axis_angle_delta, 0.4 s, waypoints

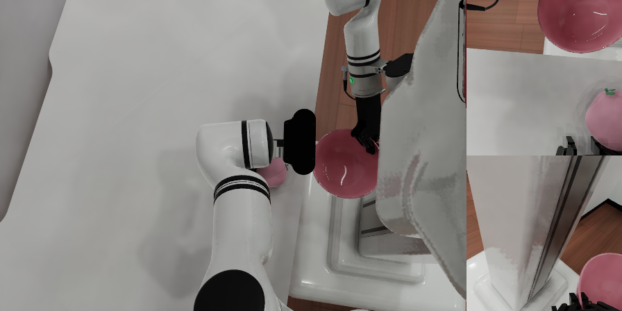R -12 -102 -16, -36 58 -73, 69 69 21, 5. L 240 -41 23, -4 -24 -97, -12 96 -23, 25. Camera 244 168 792, 4 -25 -97, -99 -16 0

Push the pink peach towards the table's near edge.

right position: -0.3 -0.2 -1.3; rotation: -0.52 0.83 0.20 0.3; gripper: 0.0
left position: -0.8 0.1 -0.1; rotation: 0.20 0.98 -0.04 1.1; gripper: 2.4
